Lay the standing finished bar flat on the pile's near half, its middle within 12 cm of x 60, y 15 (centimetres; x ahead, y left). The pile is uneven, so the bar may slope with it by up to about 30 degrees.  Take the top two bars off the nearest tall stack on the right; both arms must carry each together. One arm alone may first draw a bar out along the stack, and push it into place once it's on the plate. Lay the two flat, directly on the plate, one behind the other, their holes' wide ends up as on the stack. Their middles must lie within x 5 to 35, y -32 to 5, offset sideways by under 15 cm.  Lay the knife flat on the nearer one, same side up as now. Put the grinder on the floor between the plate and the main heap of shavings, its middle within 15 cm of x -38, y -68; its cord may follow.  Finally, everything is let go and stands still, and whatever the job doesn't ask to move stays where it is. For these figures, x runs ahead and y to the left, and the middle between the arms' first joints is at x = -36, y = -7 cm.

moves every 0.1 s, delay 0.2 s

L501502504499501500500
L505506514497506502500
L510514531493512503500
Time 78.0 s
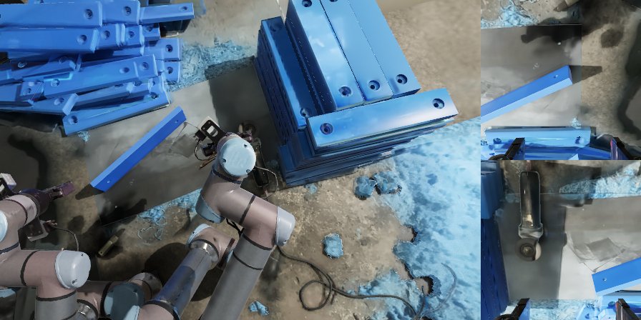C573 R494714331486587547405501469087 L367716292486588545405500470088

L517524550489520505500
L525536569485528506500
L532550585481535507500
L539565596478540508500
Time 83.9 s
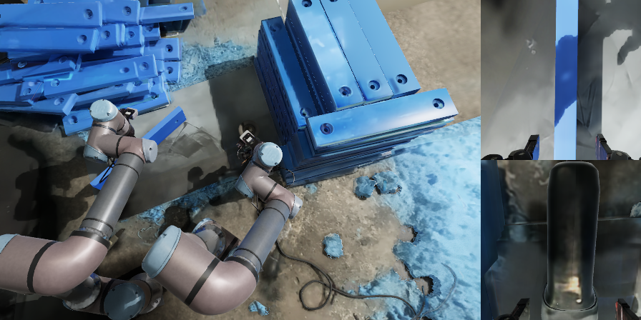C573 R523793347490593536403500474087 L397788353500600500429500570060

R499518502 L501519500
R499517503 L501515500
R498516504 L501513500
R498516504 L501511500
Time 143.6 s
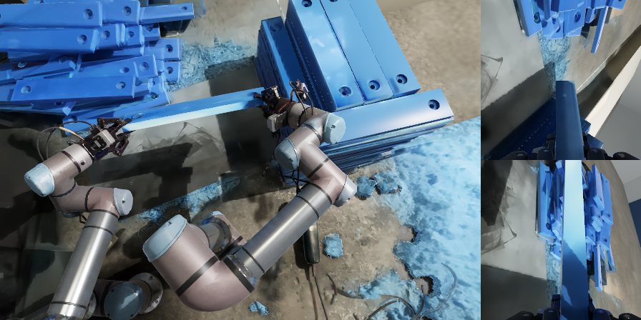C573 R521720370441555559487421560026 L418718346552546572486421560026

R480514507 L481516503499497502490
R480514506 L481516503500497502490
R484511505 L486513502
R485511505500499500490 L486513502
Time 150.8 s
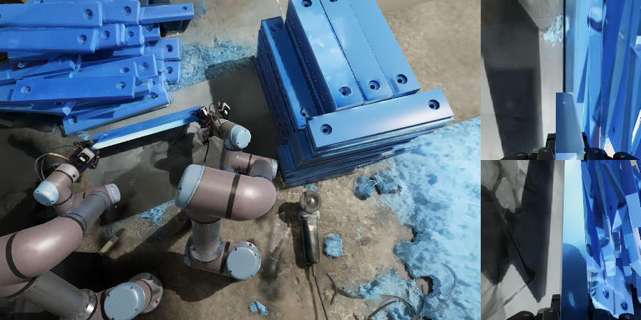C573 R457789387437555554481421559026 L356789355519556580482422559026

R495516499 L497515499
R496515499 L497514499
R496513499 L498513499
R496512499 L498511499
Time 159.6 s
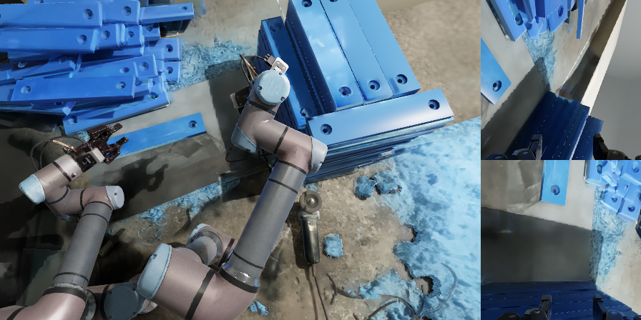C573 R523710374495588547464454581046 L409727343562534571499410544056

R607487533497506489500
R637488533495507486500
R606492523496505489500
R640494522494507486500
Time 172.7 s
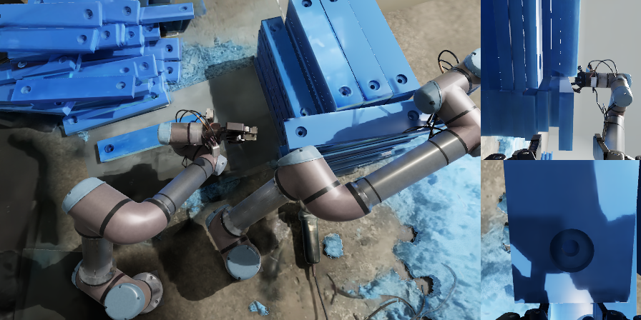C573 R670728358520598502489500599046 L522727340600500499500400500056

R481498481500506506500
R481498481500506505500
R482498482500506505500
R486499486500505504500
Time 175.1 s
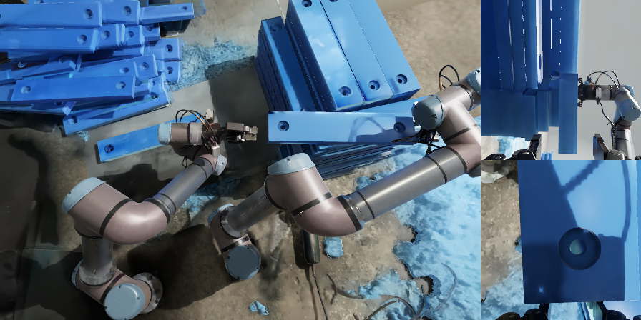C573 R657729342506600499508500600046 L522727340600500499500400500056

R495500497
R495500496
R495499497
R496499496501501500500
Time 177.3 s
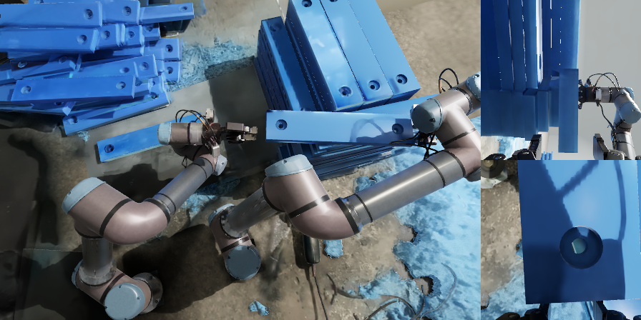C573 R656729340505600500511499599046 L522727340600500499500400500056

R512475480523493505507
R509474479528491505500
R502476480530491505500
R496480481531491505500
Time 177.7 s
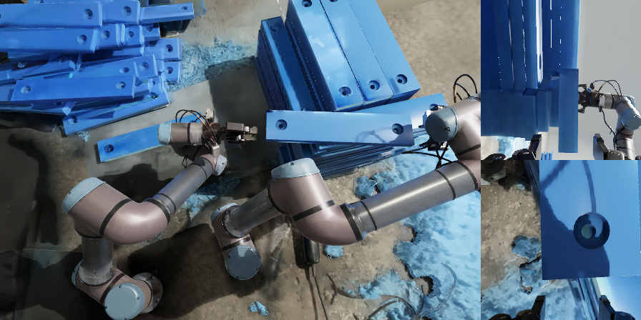C573 R659724336502599512508488599058 L522727340600500499500400500056

R494485485525493504500
R490489486524493503500
R487491487523493503500
R488493489520494503500
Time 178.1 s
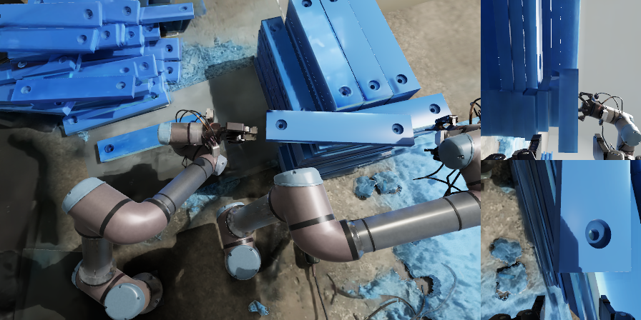C573 R659719332496594535502465594058 L522727340600500499500400500056

R486494488522494503500
R484494488523493504500
R485494489520494504500
R484494488522494504500
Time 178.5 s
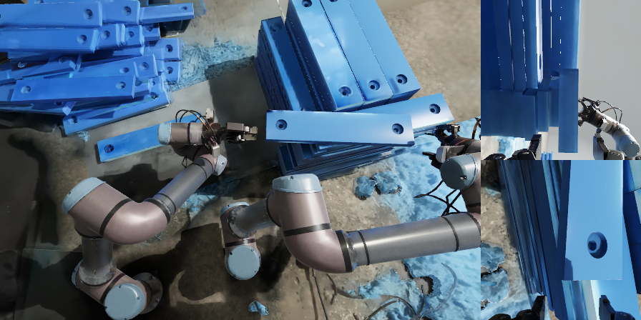C573 R656718329491585551499449586058 L522727340600500499500400500056

R484494487523493504500
R485494489520494503500
R485496489523493504500
R485497490525493504500
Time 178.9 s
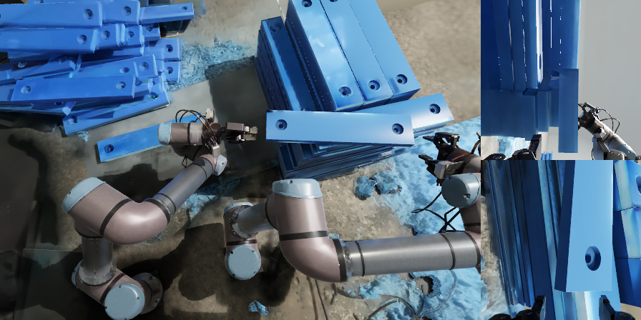C573 R653717326484574565497434575058 L522727340600500499500400500056

R488502493528492505500
R490506497528492505500
R494508499524494504500
R497511501522494504500
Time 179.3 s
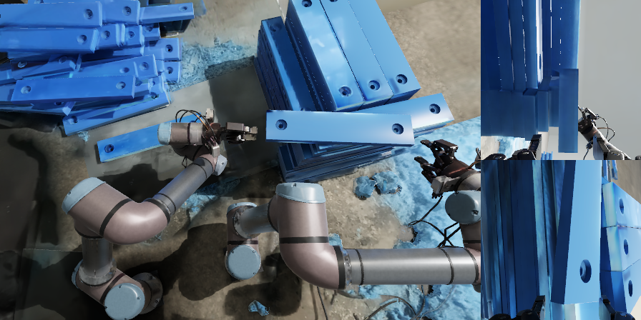C573 R649716324477559577495420560058 L522727340600500499500400500056

R498511502520495504500
R499511503519495504500
R499509502516496503500
R499508502515496502500
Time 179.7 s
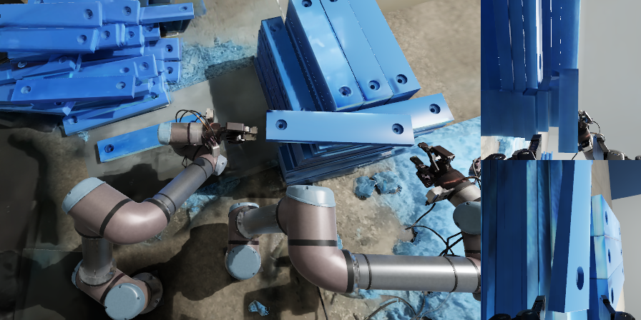C573 R648718324471542586495410543058 L522727340600500499500400500056

R499508502514496502500
R500508502513496502500
R500507502513497502500
R500507502512497502500
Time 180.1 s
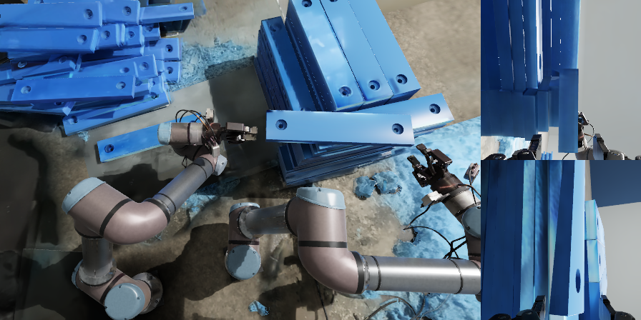C573 R647721324467530589496405530058 L522727340600500499500400500056

R500505502510498502500
R500505502509498502500
R499505501508498501500
R499505501507498501500
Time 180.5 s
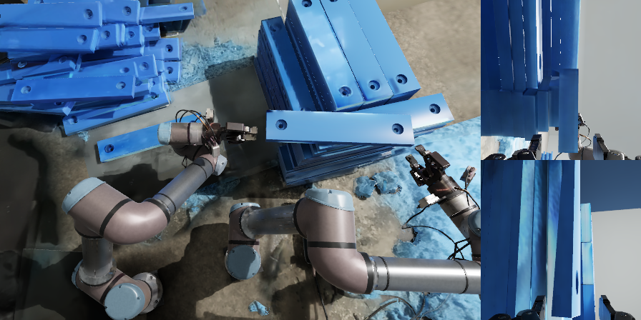C573 R647722325464520591497402521058 L522727340600500499500400500056

R499504501507498501500
R500504501507498501500
R500504501506498501500
R500504501506498501500
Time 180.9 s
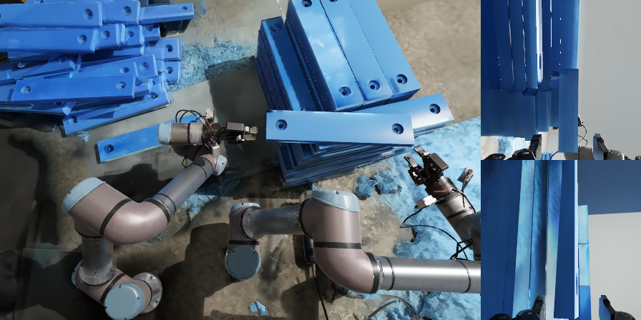C573 R647723325462514592498401514058 L522727340600500499500400500056

R499503501506498501500
R499503502506498501500
R499503502505498501500
R499503502505498501500
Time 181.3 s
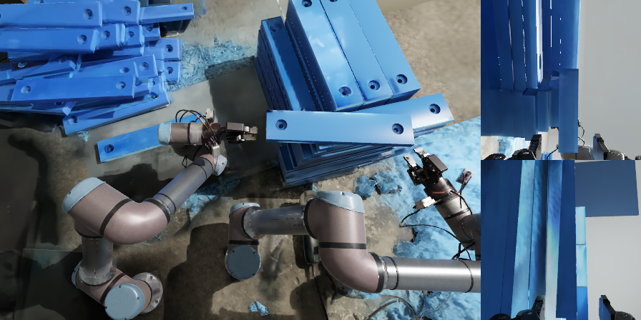C573 R647724325461509592499400509058 L522727340600500499500400500056

R499503502505498501500
R499503502505498501500
R499503502505498501500
R498503502505498501500
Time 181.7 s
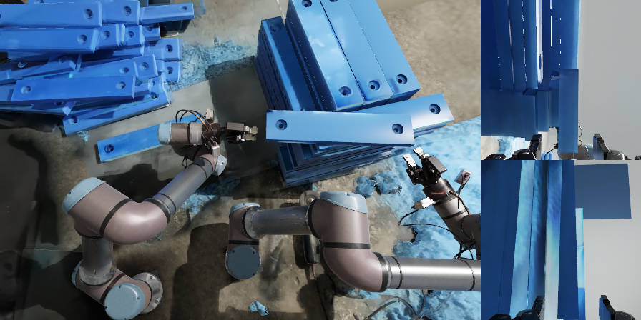C573 R647725325459504591500400505058 L522727340600500499500400500056

R498502501504499500500
R499501501
hold
hold
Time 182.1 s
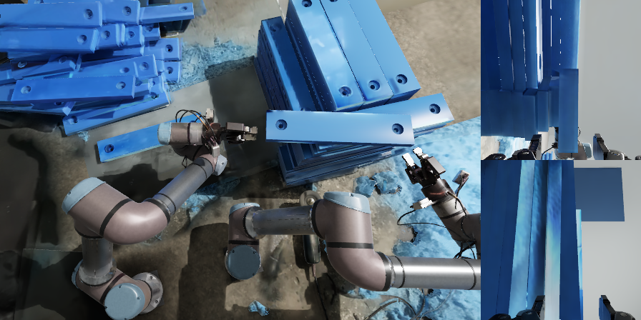C573 R647725325458501591501400501058 L522727340600500499500400500056

hold
hold
hold
hold
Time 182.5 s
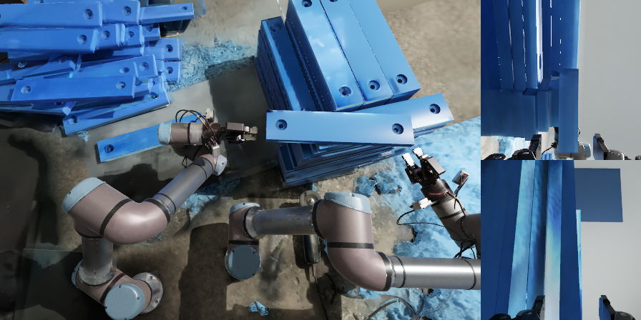C573 R647726326458500591500400500058 L522727340600500499500400500056

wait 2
R497501504 L506500499
R495501508 L512499497
R493501512 L516498496
R493500512 L516498496
R493499513500500500492 L517498496500500500494
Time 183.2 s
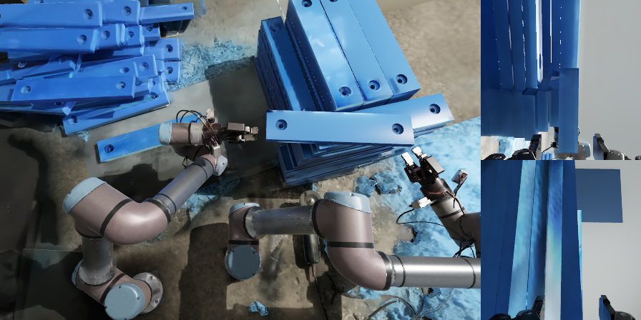C573 R647726326458500591500400500058 L523727340600500499500400500056

R493499512500500500492 L517498497500500500494
R493499512500500500492 L517498497500500500494
R494498511 L516499498
R494498510500500500495 L515499498
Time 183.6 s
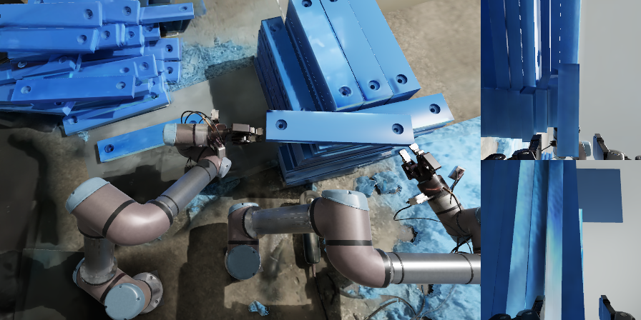C573 R645726330458500591500400500057 L527727339600500499500400500054

R495498509 L514500499
R495499509 L512500499
R496499508 L511500499
R496499507 L510500499
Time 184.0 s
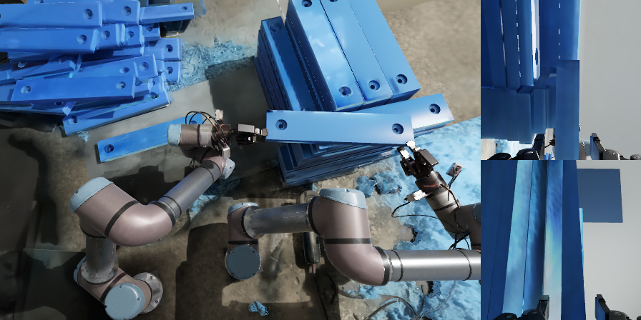C573 R644726332458500591501400500051 L531726338600500499500400500050

R496499506 L509500499
R497499505 L508500499
R497499505 L508500500
R497499505 L507500500
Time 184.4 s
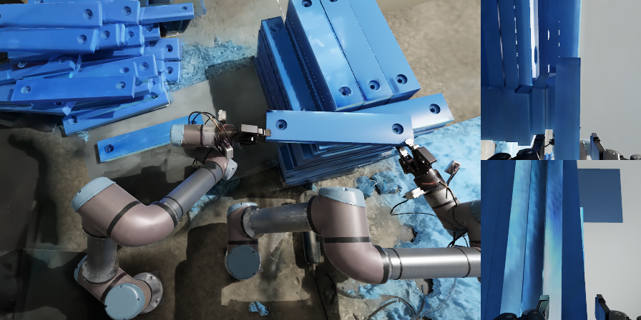C573 R643726334458499591501400500051 L533726338600500499500400500050

R497499504 L507500500
R497498504 L506500500
R498498503 L505500500
R498498503 L505501500
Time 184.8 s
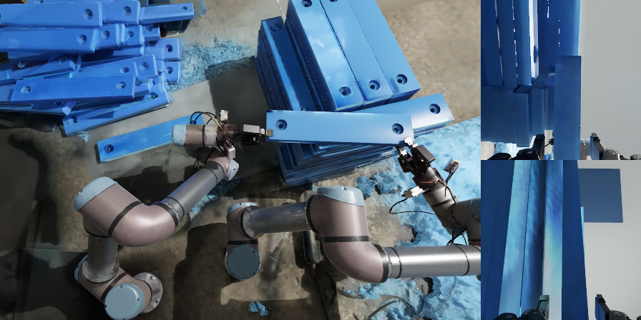C573 R642726335458499591501400500051 L534726338600500499500400500050

R498499503 L505501500
R498499503 L505501500
R498499503 L504500500
R498499503 L504500501
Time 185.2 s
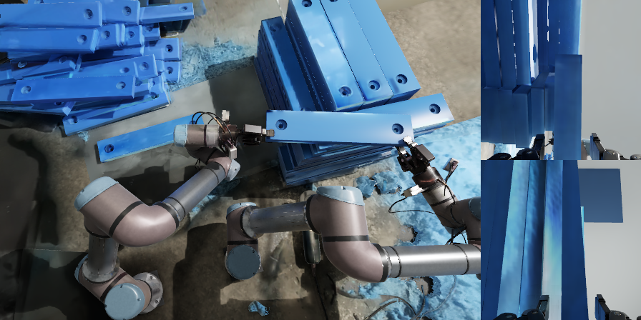C573 R642726336458500591501400500051 L536726338600500499500400500050

R498499503 L504500501
R498499503 L504500501
R498499503 L504500500
R499499502 L503501500
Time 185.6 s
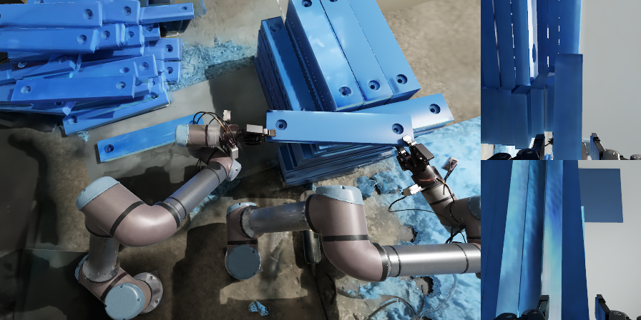C573 R642726337458500591501400500051 L537726338600500499500400500050

R499499501 L502501500
hold
R500499500500500500460 L501500500500499500460
R500499500500500500460 L500500500501499500460
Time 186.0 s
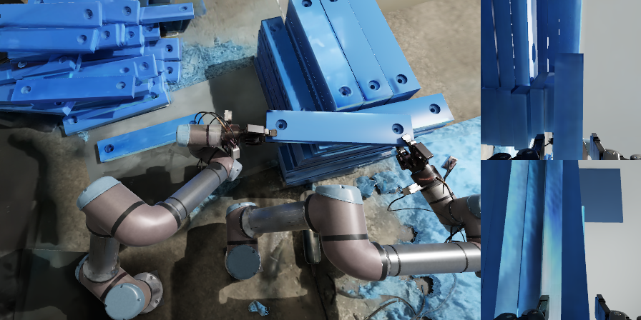C573 R641726337458500591501400500051 L538726338600500499500400500050

R500499500500500500460 L500500500501500500460
hold
R500499500500500500460 L499499500500500500461
R500499500500500500474 L499499500500500500475
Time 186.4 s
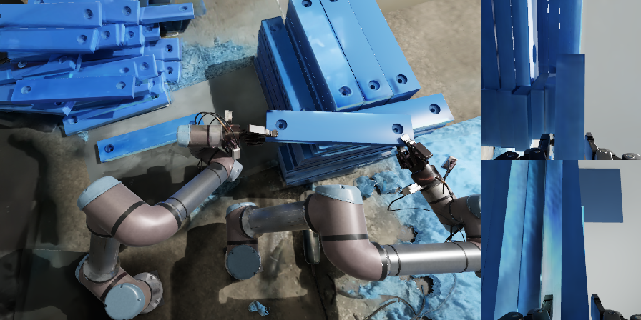C573 R641726337458500591501400500034 L538726338600500499500400500033

R500499500500500500474 L499499500500500500475
R500499500500500500474 L499499500500500500475
hold
hold
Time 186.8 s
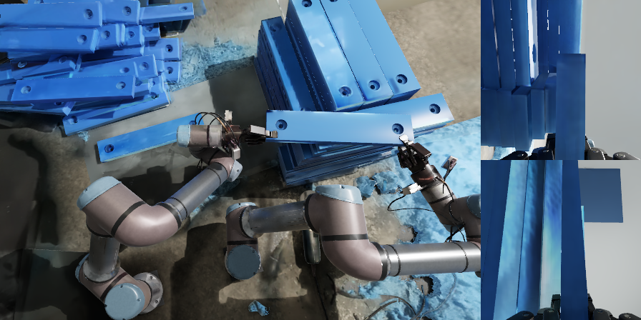C573 R641726337458500591501400500026 L538726338600500499500400500026

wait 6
R499494499497500500490 L499492499497500500490
R498487498494500500490 L498485498494500500490
R496478497491500500490 L496476497491500500490
R495473496488500500490 L495470496489500500490
R494469495487500500490 L494466496487500501490
R494467494486500500490 L493464495487500501490
R493467495486500500490 L492464496486499501490
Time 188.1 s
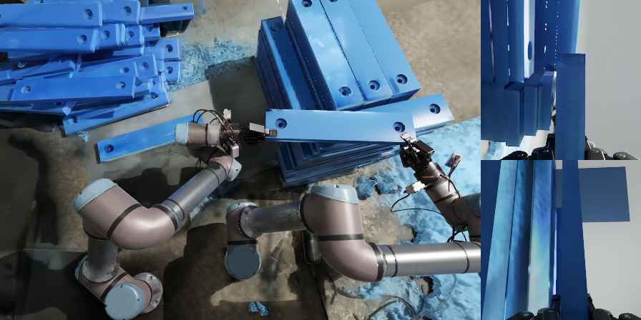C573 R640721337457505590501400506026 L537721337600500499500400506026

R492467495486500500490 L491464496486499500490
R490468496486500500490 L490465496486499500490
R488469496486500500490 L488467497486498500490
R485472498486500500490 L485469497486498501490
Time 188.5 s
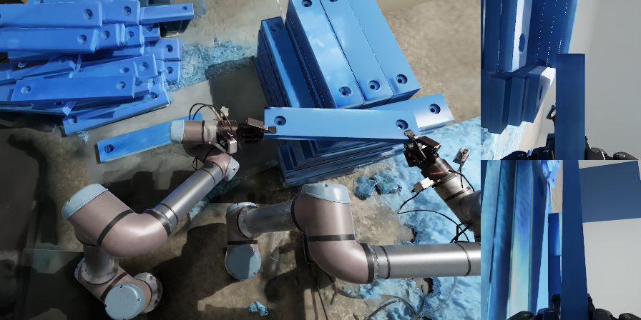C573 R638713336457516589501402518026 L535713336600501499501402518026

R483474499486500500490 L483471498486497501490
R480476500486500500490 L480474498486496501490
R478478501486500500490 L478476499486496502490
R477482501487500500490 L477480499487496502490
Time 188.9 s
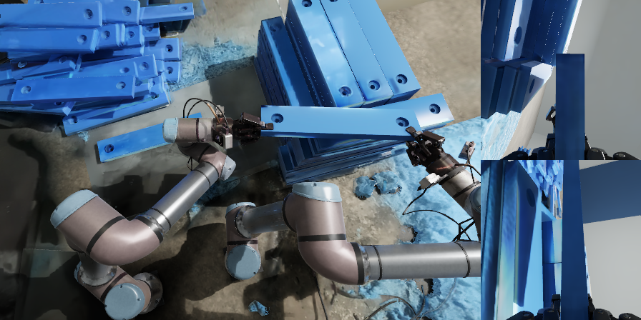C573 R635706335457526586501404529026 L532705335600501500501404529026

R477485501488500500490 L477483500488496502490
R479488502490500500490 L479486500490496502490
R480490502491499500490 L479489500491496501490
R479492503492499501490 L479490501492496501490
